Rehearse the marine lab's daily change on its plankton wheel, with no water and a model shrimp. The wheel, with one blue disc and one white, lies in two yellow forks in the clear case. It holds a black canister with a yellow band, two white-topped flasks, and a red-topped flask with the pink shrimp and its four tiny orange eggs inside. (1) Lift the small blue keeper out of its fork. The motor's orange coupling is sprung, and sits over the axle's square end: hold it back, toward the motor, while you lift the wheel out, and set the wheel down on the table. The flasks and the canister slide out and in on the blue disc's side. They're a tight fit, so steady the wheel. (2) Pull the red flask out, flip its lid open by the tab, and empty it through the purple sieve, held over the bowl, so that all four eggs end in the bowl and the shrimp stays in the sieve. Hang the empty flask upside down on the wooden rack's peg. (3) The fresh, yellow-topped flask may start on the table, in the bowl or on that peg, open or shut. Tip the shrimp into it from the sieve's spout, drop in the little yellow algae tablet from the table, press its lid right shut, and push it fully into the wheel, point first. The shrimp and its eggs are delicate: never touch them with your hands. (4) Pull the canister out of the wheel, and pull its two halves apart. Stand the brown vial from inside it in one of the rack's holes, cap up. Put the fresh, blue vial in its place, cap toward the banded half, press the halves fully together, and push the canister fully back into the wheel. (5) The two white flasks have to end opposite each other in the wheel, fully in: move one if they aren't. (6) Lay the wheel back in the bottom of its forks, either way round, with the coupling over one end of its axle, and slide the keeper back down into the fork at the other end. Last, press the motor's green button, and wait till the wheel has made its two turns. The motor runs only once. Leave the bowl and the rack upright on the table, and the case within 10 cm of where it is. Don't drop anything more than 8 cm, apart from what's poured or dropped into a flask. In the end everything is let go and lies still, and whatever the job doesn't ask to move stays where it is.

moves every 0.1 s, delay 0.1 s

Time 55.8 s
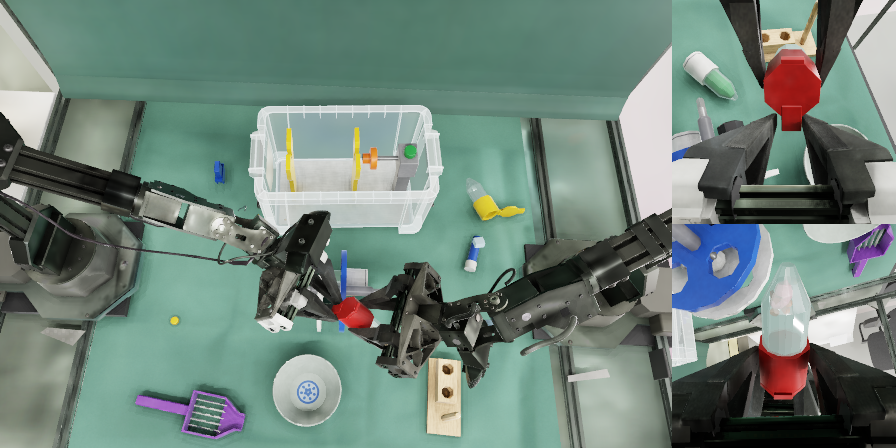C567 R512678294426566514469485406037 L506679296571557460465479409015

L499500501500500500494
L499500502500500500495
L500500502500499500495
L499500501500500500495
L497494504501500503506
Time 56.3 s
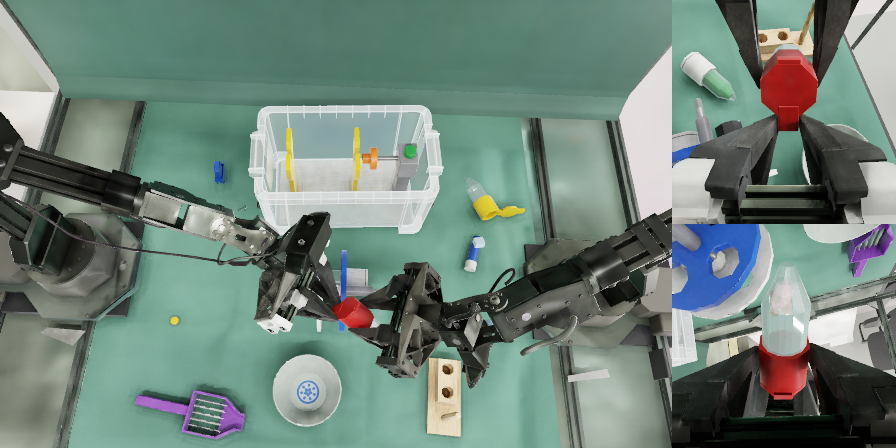C567 R512678294426566514469485406037 L506679295571557460465479409013

L494488506502501506500
L494480508503502510500
L496472508505503512500
L503464507506504513500
R502502499 L510459507506504513500
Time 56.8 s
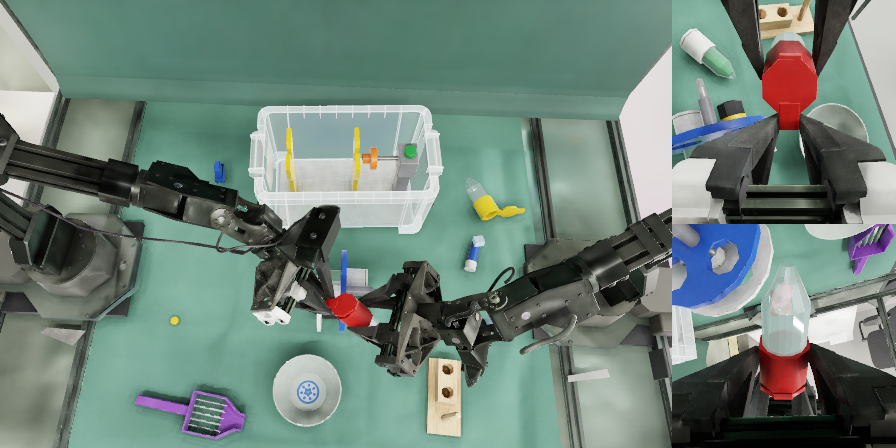C567 R512678294425565514469484406037 L502674297558571460465477409012

R501503500 L521462504506503512500
R500503502 L529465503506502512500
R499502501 L532478501506502513500
R499501501 L531487498506503513500
L525494497505502511500
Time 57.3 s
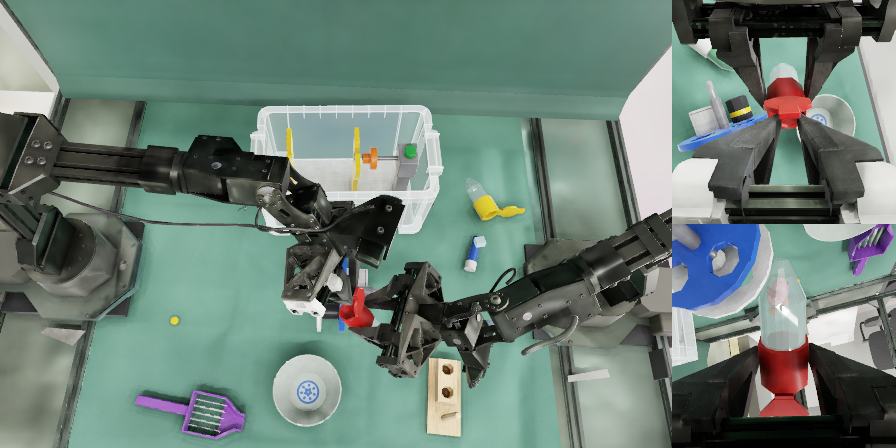C567 R512678294426565514469484406036 L513662297539585465466478409009

L520497495503502509506
L511497494502501505500
L505497496
L502496496500501499506
L501496497
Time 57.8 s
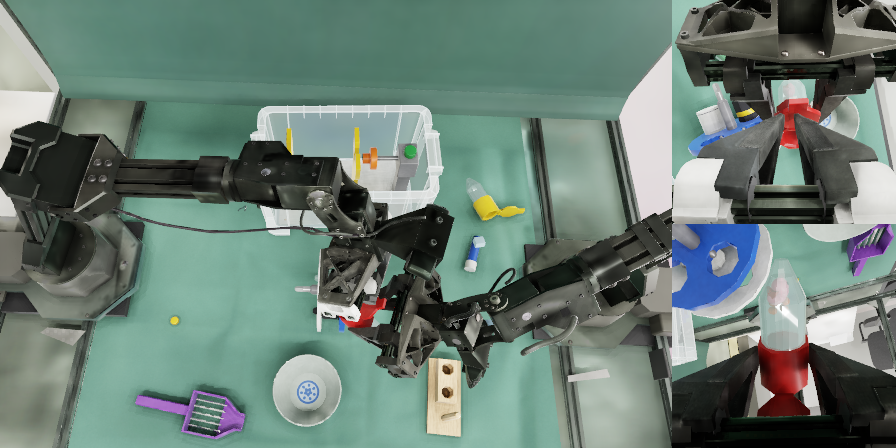C567 R512678294426565514469484406036 L517662296532589467466478408005

L501497498500500499523
L501497498500500499524
L500497498500500499515
hold
hold
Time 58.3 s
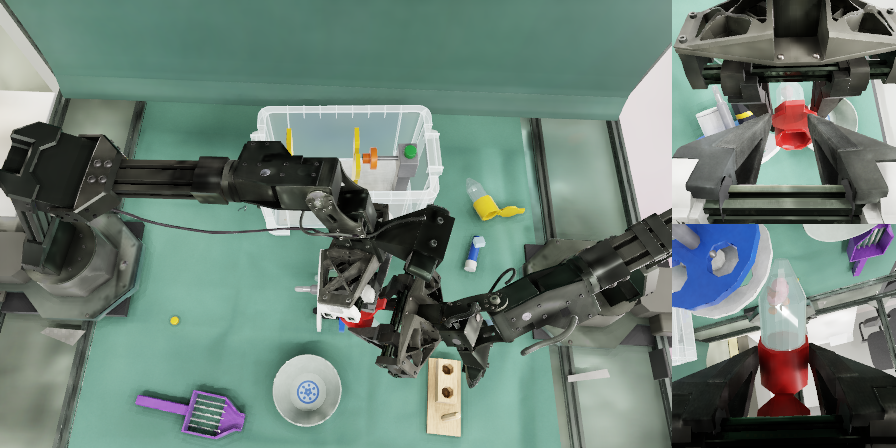C567 R512678294426565514469484406036 L518662296532589467466478409026

hold
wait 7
L492491503
L485482505
L468494500500499495500
L455513495500497492500
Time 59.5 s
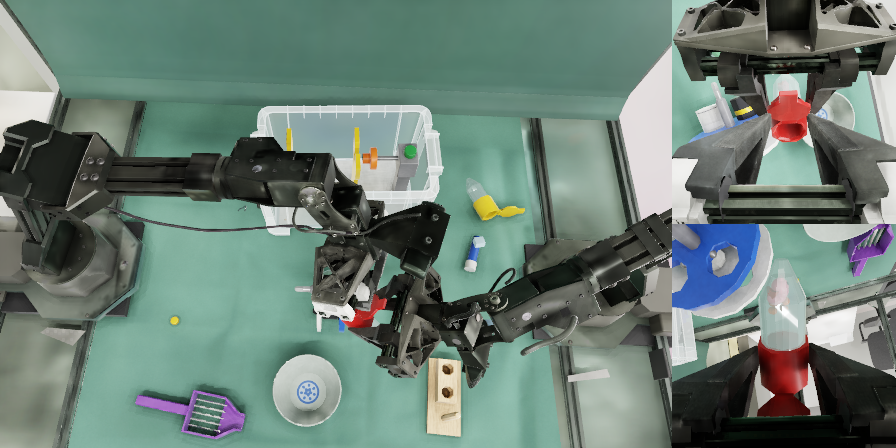C567 R512678294426565514469484406036 L513659296534588467466479408026

L445527486501497489500
L439536481501498489500
L437540481501497488500
L438542483501496488500
L438544484501497489505
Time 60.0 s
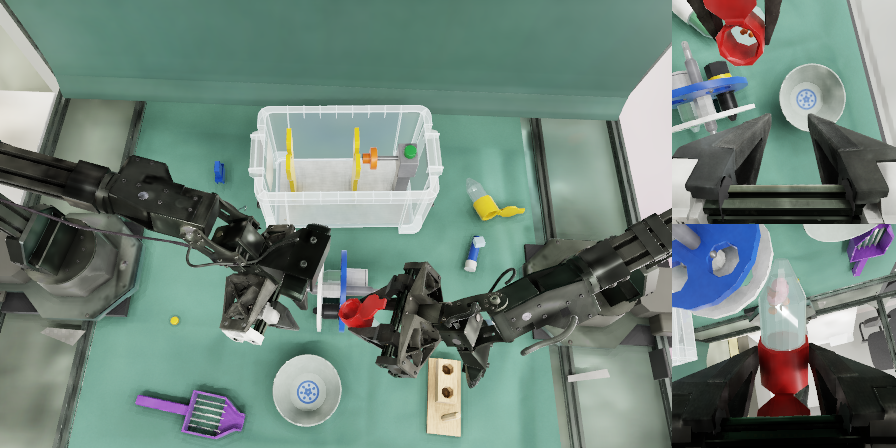C567 R512678294426566514469485406036 L487671290552580469469484406026

L438544483502498489505
L446540486502498490500
L453536487503499491500
L462532491504500494500
L467530492505502495500
